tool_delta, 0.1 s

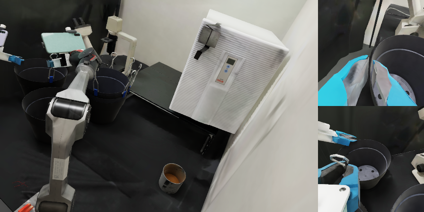R -333 499 865, -62 47 63, 70 -3 71, 5. L -536 600 1006, 27 46 84, 96 -19 -20, 1. Camera 775, 16 55 82, 96 -28 0

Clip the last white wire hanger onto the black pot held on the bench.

R488500509501497501495 L500500500500500500499
